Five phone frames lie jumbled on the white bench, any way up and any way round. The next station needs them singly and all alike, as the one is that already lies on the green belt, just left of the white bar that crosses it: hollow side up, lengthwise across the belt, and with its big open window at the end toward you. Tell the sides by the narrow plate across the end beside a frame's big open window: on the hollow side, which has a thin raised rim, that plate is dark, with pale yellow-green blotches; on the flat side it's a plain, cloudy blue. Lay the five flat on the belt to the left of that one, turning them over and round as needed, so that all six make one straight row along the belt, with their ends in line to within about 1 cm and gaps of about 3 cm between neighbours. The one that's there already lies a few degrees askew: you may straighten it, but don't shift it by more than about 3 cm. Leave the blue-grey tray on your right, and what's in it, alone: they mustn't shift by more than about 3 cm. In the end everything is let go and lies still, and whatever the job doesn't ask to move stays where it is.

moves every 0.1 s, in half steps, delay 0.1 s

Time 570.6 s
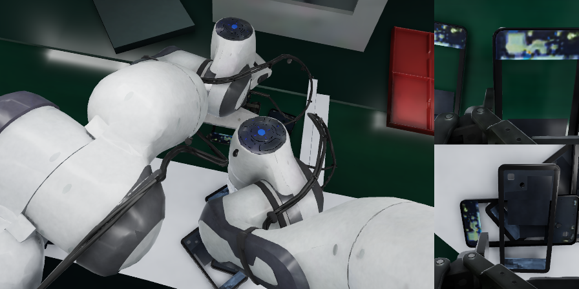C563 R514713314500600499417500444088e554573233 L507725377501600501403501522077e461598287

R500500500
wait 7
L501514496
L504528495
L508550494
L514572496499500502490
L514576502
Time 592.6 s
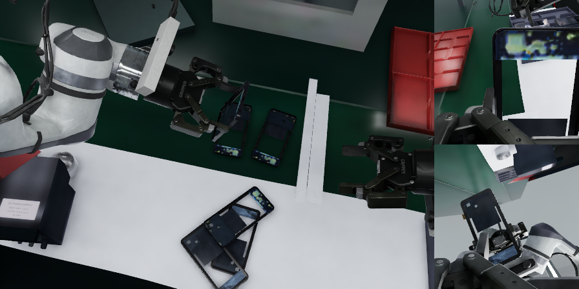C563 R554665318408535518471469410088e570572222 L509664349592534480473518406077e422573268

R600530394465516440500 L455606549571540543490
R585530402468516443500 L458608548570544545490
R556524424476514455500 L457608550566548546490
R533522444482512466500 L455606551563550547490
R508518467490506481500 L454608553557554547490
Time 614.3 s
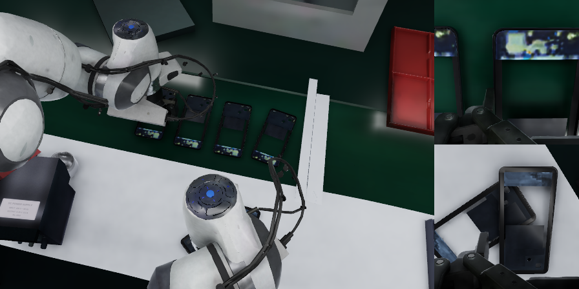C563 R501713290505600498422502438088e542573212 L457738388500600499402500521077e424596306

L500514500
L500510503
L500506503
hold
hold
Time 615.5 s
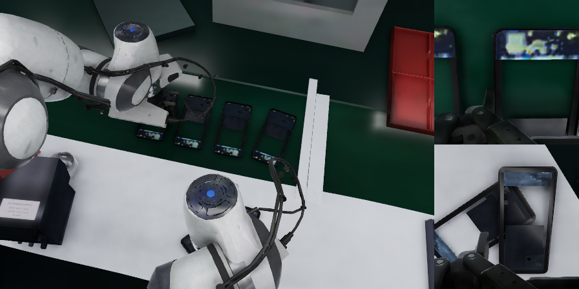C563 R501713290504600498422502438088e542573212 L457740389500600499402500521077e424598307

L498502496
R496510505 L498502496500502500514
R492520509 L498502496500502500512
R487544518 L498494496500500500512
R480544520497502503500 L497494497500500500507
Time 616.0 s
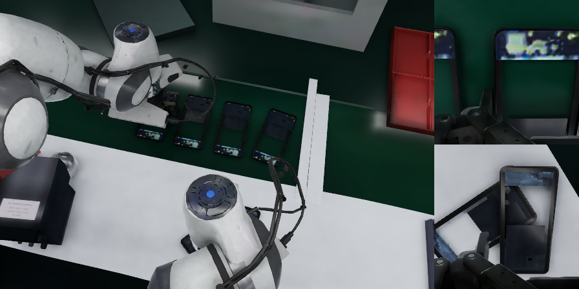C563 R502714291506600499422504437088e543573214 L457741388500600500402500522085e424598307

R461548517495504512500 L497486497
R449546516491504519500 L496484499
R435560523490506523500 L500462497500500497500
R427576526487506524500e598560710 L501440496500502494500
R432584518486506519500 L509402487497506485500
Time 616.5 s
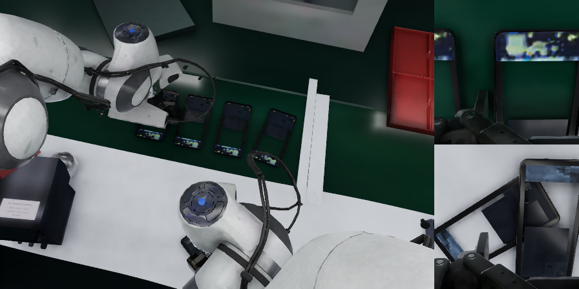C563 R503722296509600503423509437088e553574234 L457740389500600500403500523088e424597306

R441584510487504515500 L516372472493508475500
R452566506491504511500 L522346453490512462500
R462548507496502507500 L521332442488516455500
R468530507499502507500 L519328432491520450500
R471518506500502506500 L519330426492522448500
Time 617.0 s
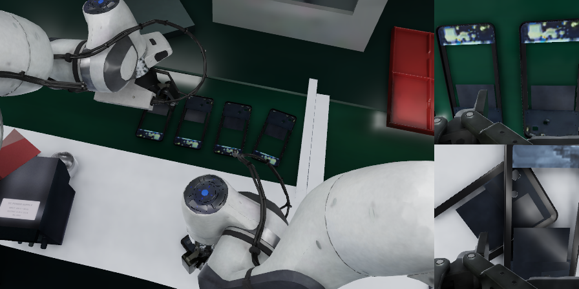C563 R498734297504600496422501437088e559582255 L462719387521598496407521530088e417588297

R473512506500502506500 L517334419495522442500
R475510505500502506500 L517338417496522441500
R475512505500502506500 L513350418499522441500
R476512503 L510360421499520443500
R477514502 L508390436500516455500
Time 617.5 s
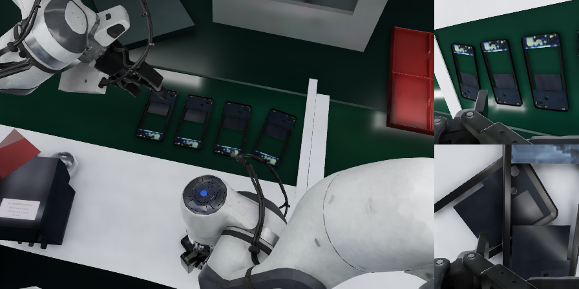C563 R497734297504600497422501437088e559583256 L464690375555582488427555541088e413578280

R483516501 L511416448502510464500
R490516499 L513446466501506477500
R494516500 L515466476501504487500
R497512500 L516476482499502492500
R497510500 L516478485500502494500
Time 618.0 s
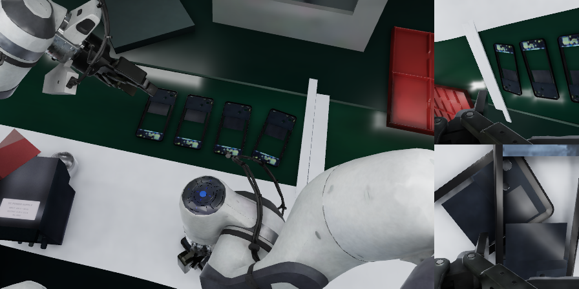C563 R496737297502600496422499438088e560585260 L464680369567572485439566545088e413575273

R497506500 L515478486
R497502500 L515478486
L510480488
L505484491
L500492494
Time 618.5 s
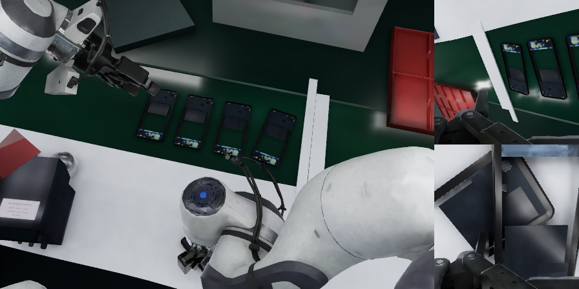C563 R495738297502600496422499438088e560586261 L466678368569571484441567545088e414575272

hold
hold
hold
hold
hold
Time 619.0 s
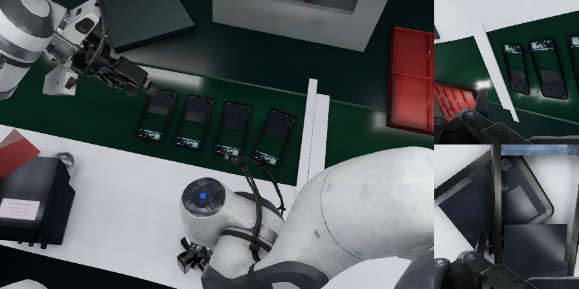C563 R495738297502600496422499438088e560586261 L465677367569571484441567545088e414574271

L502500504
L502500504
L502500504
L502500504
L502500504
L502500504
L502500504
L502500504
L502500504
L502500504
L502500504
L502500504
L502500504
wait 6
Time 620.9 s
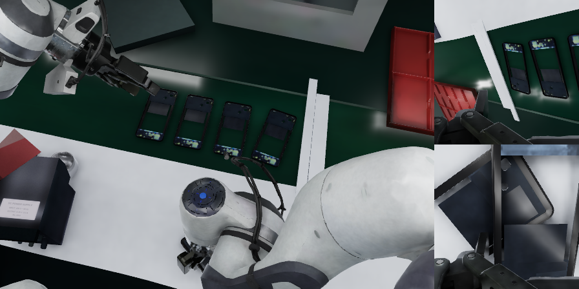C563 R495738297502600496422499438088e560586261 L465677368569570484442567545088e414574272

hold
R500500500500500500460
R500500500500500500460
R500500500500500500460
R500500500500500500460
R500500500500500500460
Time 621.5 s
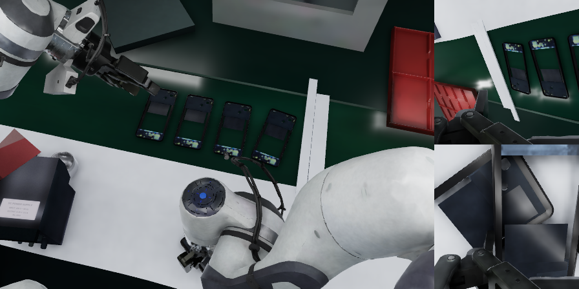C563 R495738297501600496422499438077e560586261 L465677368569570484442567545088e414574272

R500500500500500500460
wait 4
R500496500
R500492500
R502470501502502501490 L505496491500500494500
R505450504502502504490 L513490482499502486500
R515410516505506515490 L533474459499504467500
R528388522506504521490 L548462436499508452500
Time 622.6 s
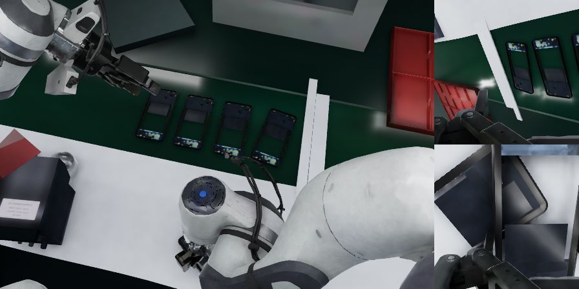C563 R493735298498600496421496439077e561585259 L467676367572568484444570545088e414574272

R550400519511504515490 L530474444500506463500
R578394523516506522490 L538468429501504456500
R588386526516510533490 L554454417502504443500
R589364538515514550490e699504384 L578442398502504433500
R591334557516518570490e764542382 L589442389504504432500
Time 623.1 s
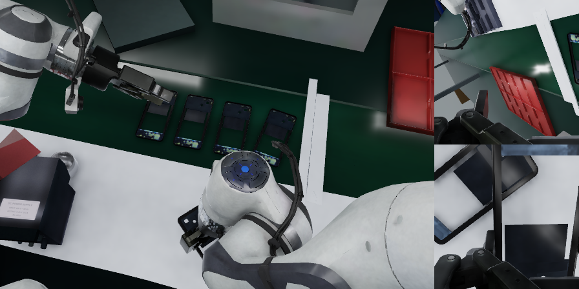C563 R495717303483599500420486442077e573578244 L479668356589541478473584546088e414574271

R585302576516520588490e812588379 L590448393505500436500
R573272587518520608490e843634374 L593452398506498441500
R563258589518518619490e843682377 L574464418505498457500
R551266576517516621490e808720389 L554474438504498471500
R529300552511508615490 L524484463503496484500
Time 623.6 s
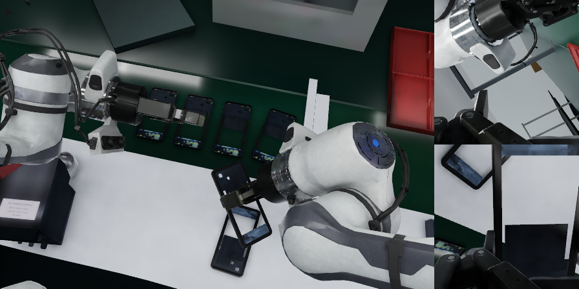C563 R511691320447584514423459451077e607588231 L497659340597503476509588547088e416574271

R508334539508502607490 L507490480502496491500
R496362544506498600490 L499494486501496496500
R494376556504498596490 L496494489503496497500
R496390560503498588490 L498496490503496497500
R496400560503496582490e529696546 L498496490503496497500
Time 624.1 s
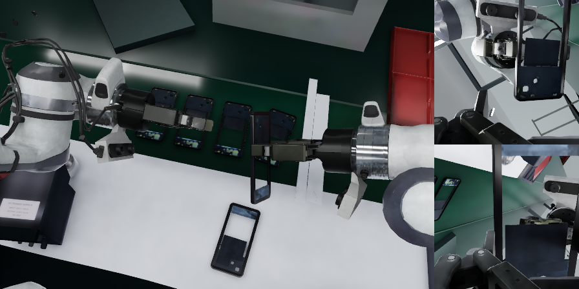C563 R517665332410536524457423454077e640629222 L499658337597499475513587547088e416574270

R495416546505494565490 L496498489
R497432534506494551490 L497498492
R498448517507496532490 L497498495
R500460503506496518490e499516504 L496498499
R501468493506496508490e500488497 L497498500
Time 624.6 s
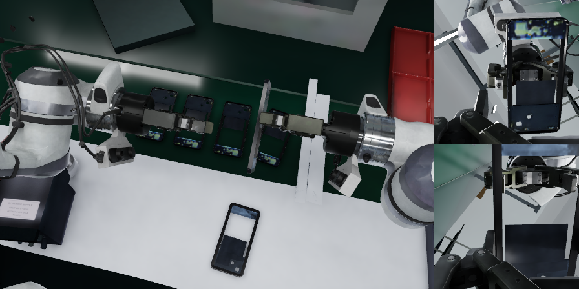C563 R517656341403503524486412454077e643655229 L499658336597498477513587548088e417574269

R501476490506496502490
R501478490506496500490
R501480490506496500490
R502484491
R502492494
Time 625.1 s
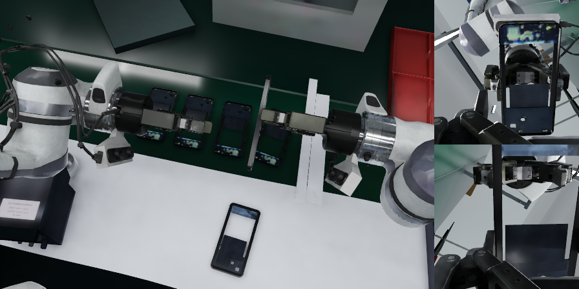C563 R516653341403498522491413452077e643657229 L499657336597498477513586549088e417573268

R504502495
R504508498
R504508498
R504506498
hold
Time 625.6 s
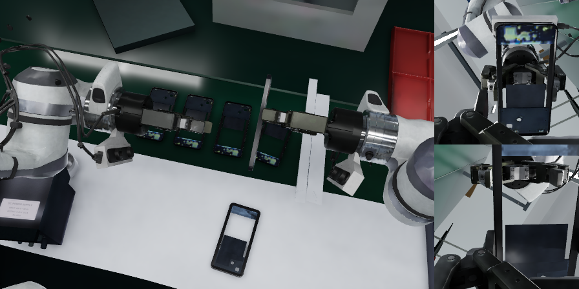C563 R517652340402499522490413451077e643655229 L499657336597498477513586549088e417573268

hold
hold
hold
hold
hold
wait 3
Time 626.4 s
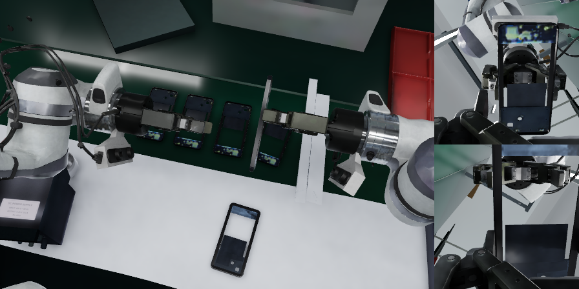C563 R517653340402500522489413452077e643654229 L499658336597498477513587548088e417573268

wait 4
L510498501
L521498497
L548498494
L570500489498502499500
L584504486
L591508484500504500500
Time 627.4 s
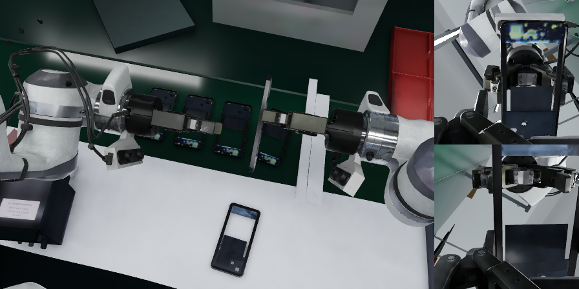C563 R517653340402500522489413452077e643654229 L505656334597496477515587548088e418573269

L577508487
L563508494
L541506501
L527506505
L516508506
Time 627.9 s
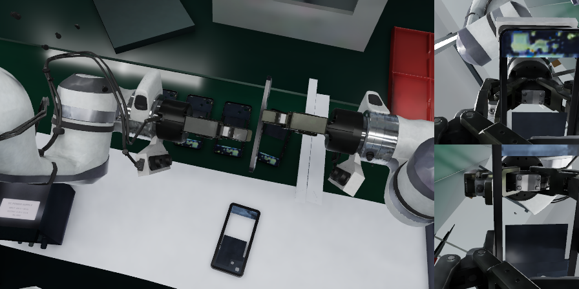C563 R517653340402500522489413452077e643654229 L517656331597495474517587547088e420574270

L510508506
L509508505
L508508507
L509508505
L509508505
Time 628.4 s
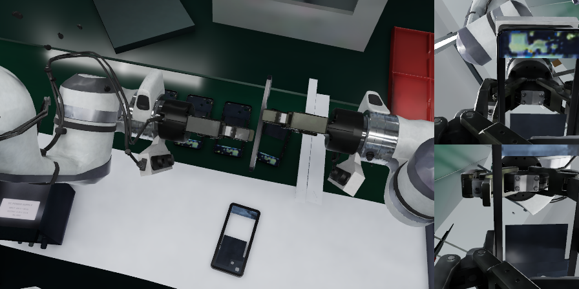C563 R517652340402499522490413451077e643654229 L518656331597495475517587547088e420574270

L510506504
L510504501
L510502501
L511502499
L508502499
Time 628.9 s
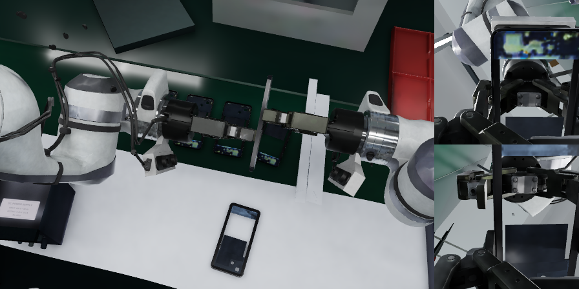C563 R517652340402499522490413451077e643654229 L520657331597496475516587547088e420574271

L508502499
L504500501
L503500500
hold
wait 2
L500502500500500500460
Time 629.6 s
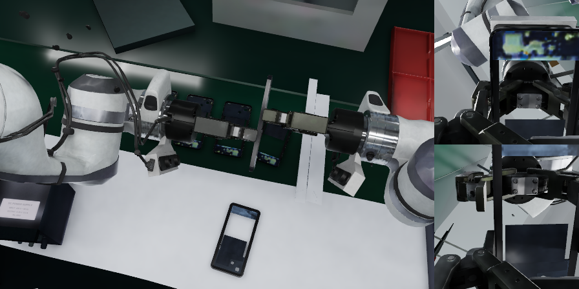C563 R517652340402499522490413451077e643654229 L521657331597496475516587547088e421574271

L500502500500500500460
L500500500500500500460
R496500499 L500502500502500501460
R496500499 L499502502502500501460
R496500499 L499502502502500501460
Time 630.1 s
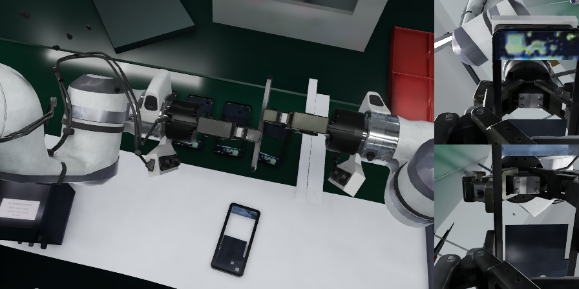C563 R517652340403499522490413452077e644654229 L521657331597496475516587547077e421574271

R496500499
R496500499
R496500499
R496500499
R496500499
R496500499
R496500499
R496500499
R496500499
R496500499
R496500499
R496500499
R496500499500500497514
R496500499500500497512
R496500499500500497512
R496500499500500497510
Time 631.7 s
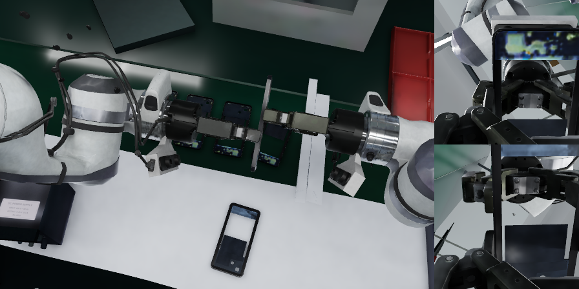C563 R517652340402499522490413451083e643654229 L521657332597496475515586548077e421574271

R503500503 L500496494
R506500502 L498496493
R506500502 L498496493
R506500502 L498496493
R506500502 L498498493
R506500502 L498498493
R506502502 L498498493
R516502500 L494498495
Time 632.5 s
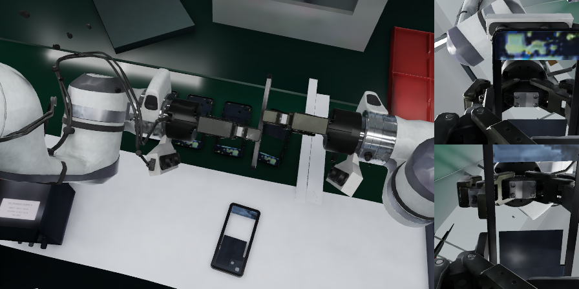C563 R516652340402500522489413451088e643654229 L521657332597497476515586549077e421574271

R525504498 L490500496
R548506491 L473506506497500503490
R568510482497500497500e508462438 L460512516496500507490
R574530469491500486500e506422423 L441530544494500522490
R572546459483502477500 L427546569494500534490
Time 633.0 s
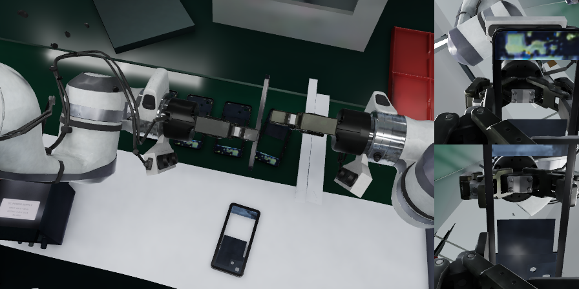C563 R521652339402501522489413452088e644651225 L519658333597498475514587548077e420574271

R547578446473504458500 L419564599495496551490
R522602435462504443500 L419576621494496561490
R502620428454506431500 L417584626493494566490
R492632427452508424500 L413590628493492566490
R491638431452514418500 L407594623493488566490
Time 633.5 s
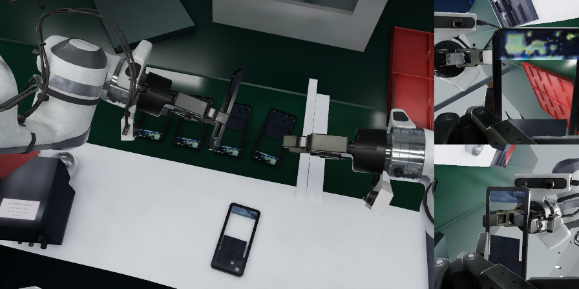C563 R527663329406528521467411468088e640629213 L503672349591534477480586546077e417575274

R494642437455518418500 L403598617495486564490
R493640441457522418500 L400598609495486564490
R495638445462524419500 L395598602496484563490
R492630454464528419500 L392598597497482561490
R490624460469528420500 L386598592500482561490
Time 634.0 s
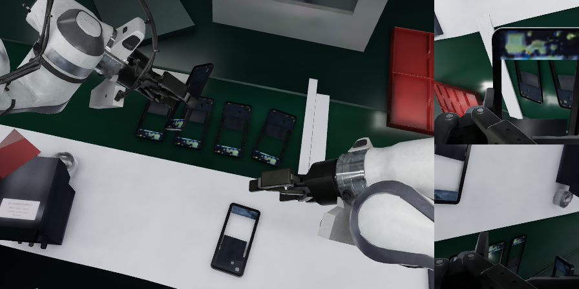C563 R519686314433573513426433498088e617592215 L482691369569571482440569541077e414579283

R484620467473530421500 L381598585501480559490
R478614473476530421500 L378598579503480558490
R473602485482530426500 L375598574504478556490
R469590497487526430500 L372596569507478556490
R474558517493520447500 L368596563508478555490
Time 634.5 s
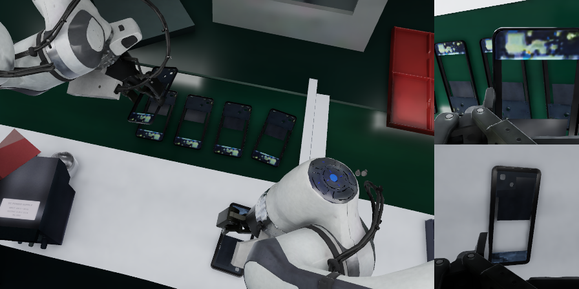C563 R512710298478598502405478524088e578573223 L457710383537593491414538534077e413584292

R478532534496514462500 L367594559509478553490
R486500549501508480500 L384592551509482545490
R490478555504504493500 L401592544507484538490
R491464553 L436582531505488525490e526542549
R488460548506500505500 L461574524504492517490e523540544
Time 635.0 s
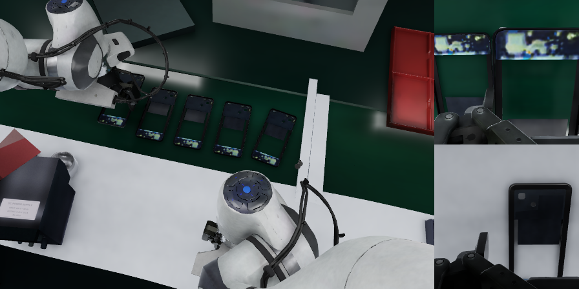C563 R510721296502600498405502531088e556573230 L434727391508600498403508524077e415590300

R488460545506500505500 L480556517502496510490
R488460545506500505500 L488538514502498507490
R493464539503500505500 L490522512
R497472524 L488510511502496504490
R499482510 L489504509502496504490
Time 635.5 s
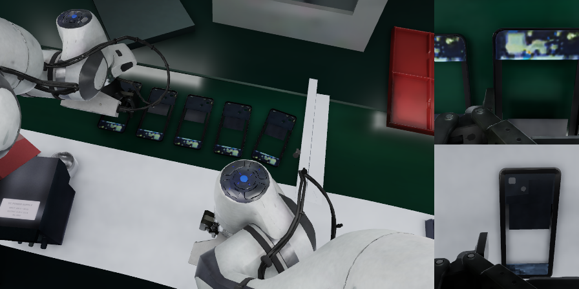C563 R509718301501600500405501532088e556573230 L432736393504600499403504523077e417595305

R500490497 L489502509
R499496492 L491502508
R499500492 L489502506
R501504493 L489504506
R501506493 L490504505
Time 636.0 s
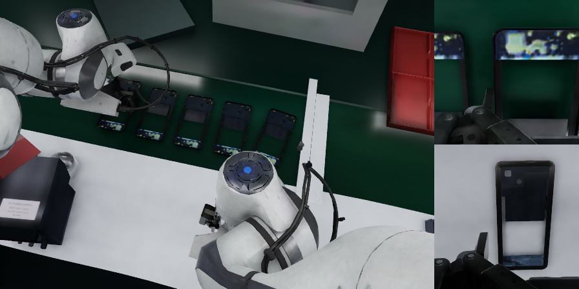C563 R509715302500600500405500532088e558572229 L432736393503600499403503523077e417595306

R501506493 L496504505
R500504494 L497504503
L500508503
L500510500
R496500502 L500514500
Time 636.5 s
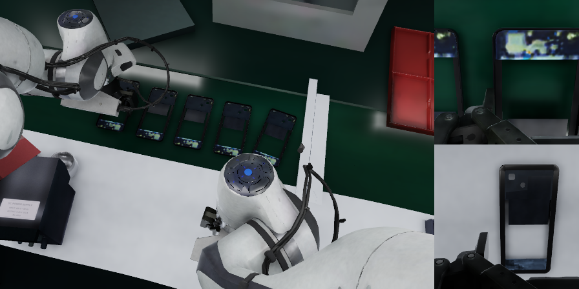C563 R509716301500600499405500531088e558572229 L431737394502600499402502522077e418596306

R496500502 L500516500
L500516500
L500514500
L500510500
L500506500
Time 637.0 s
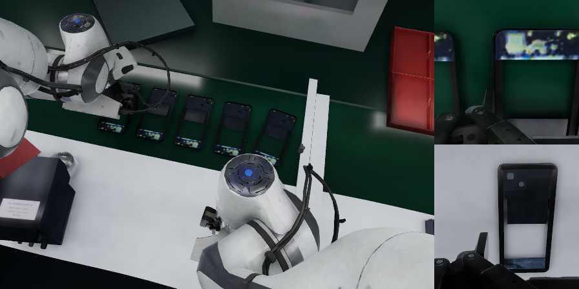C563 R509716301500600500405500531088e558572229 L431740394502600499402502522077e418597307

hold
hold
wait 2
R500510500 L498500499500500500514
R499520502 L498500499500500500512
R499548502 L498494499500500500512
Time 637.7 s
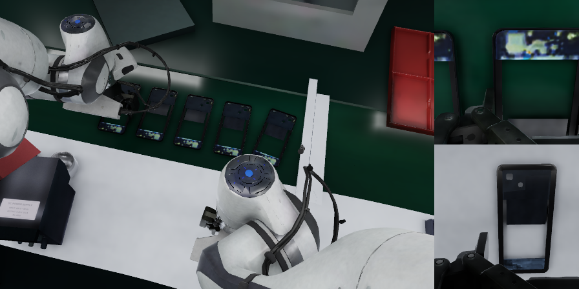C563 R509716301499600500405499531088e557572229 L431740394502600499402502522079e418597308

R500576506 L500486500500500500507
R505598510501498493500 L510462498500496497500
R508612515502496489500 L519438493500492494500
R508604515502496486500 L550408479495480485500
R504592517502496486500 L578382465491470477500
